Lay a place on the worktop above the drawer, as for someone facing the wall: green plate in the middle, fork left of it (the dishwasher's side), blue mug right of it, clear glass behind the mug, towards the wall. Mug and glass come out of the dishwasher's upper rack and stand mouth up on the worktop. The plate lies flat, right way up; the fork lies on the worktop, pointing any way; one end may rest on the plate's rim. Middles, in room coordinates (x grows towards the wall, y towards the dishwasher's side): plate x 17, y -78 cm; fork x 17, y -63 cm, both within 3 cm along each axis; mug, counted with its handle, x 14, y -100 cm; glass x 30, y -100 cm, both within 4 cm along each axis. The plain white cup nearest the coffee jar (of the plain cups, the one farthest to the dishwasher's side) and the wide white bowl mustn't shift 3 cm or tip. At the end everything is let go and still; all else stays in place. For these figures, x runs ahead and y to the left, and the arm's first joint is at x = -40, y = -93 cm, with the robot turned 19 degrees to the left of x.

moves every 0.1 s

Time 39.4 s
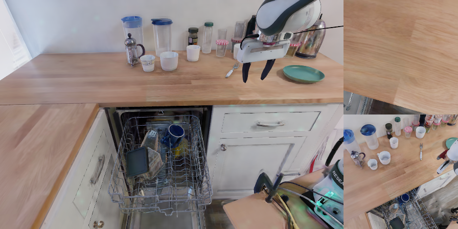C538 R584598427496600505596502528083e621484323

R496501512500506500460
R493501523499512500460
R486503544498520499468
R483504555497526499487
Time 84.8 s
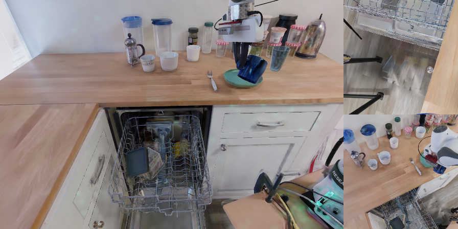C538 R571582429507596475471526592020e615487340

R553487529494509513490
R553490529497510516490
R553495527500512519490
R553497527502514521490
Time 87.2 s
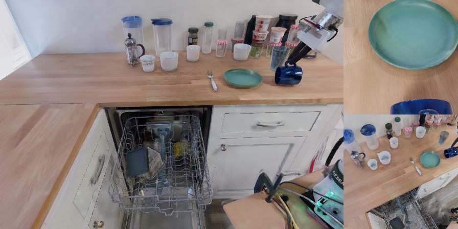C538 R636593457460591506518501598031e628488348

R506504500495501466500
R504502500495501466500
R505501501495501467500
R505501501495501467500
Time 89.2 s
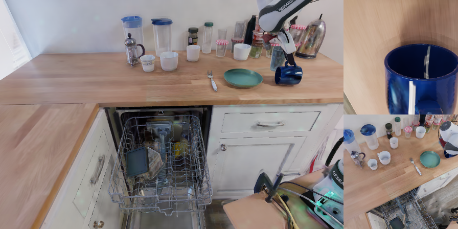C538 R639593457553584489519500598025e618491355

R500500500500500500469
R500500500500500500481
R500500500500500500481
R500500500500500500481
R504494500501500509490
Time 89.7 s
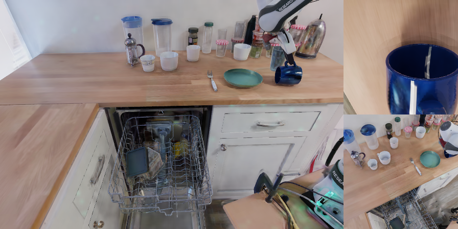C538 R639593457552585489520501598020e619490354

R507489499503500517490
R512486498505500527490
R514486496505499529490
R511493499505499532490
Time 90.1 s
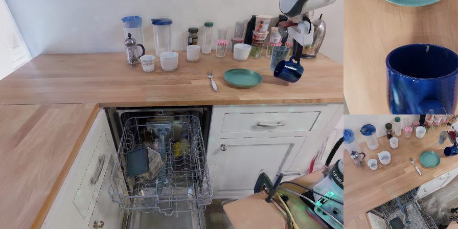C538 R644589457517598496520501598020e624488346

R512497500506499531490
R509503499506499531490
R509505499506499531490
R510508499506499531490
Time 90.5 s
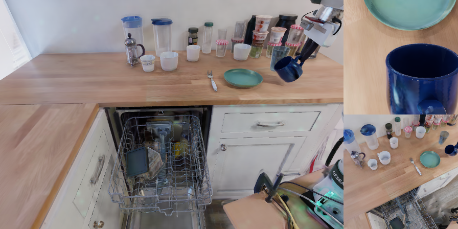C538 R648591456473596505519501598020e628488347

R511511502506500531490
R511515502506500531490
R510516502506499531490
R511520502506499531490
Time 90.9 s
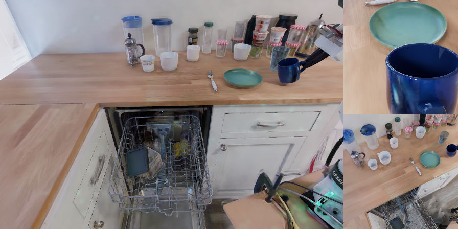C538 R653599455434574512519501598020e636494359

R510523502506499532490
R506522503505499524490
R504519503504500516490
R497506504502500506490
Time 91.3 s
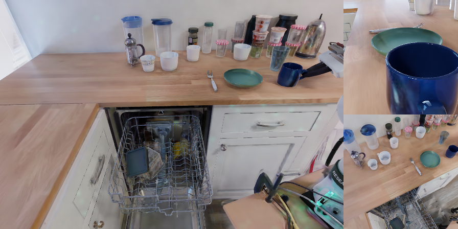C538 R656608456415551516519500598020e646504372

R497502502
hold
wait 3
R499501500500499500526
R500501499500500500526
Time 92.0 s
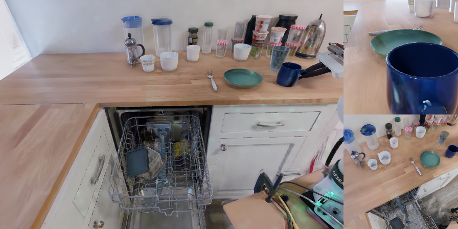C538 R656609456415550516519500598034e646505372

R507494498500500500530
R514485497500500500513
R523473495500499501505
R527467494
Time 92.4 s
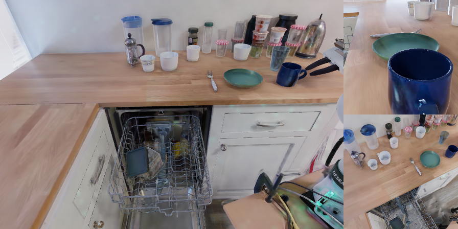C538 R662602455415550516519499598055e648504371

R525472495
R518479496
R506491498
R501497499
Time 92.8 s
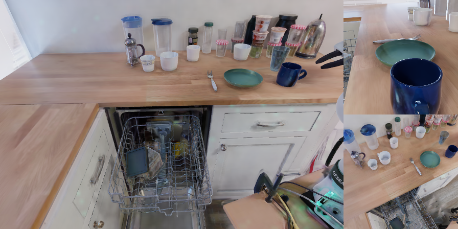C538 R669595454415550516518500598055e650504370

hold
hold
hold
hold
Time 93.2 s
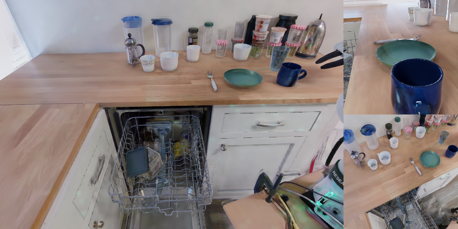C538 R668595453415550516518500598055e650504370

hold
hold
hold
hold
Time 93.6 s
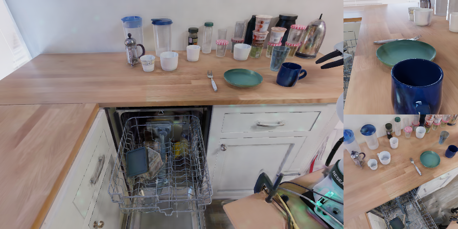C538 R668595453415550516518500598055e650504370

hold
hold
hold
hold
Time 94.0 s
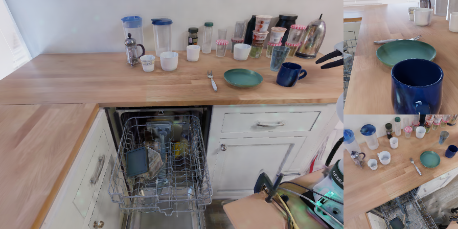C538 R668595453415550516518500598055e650504370

done
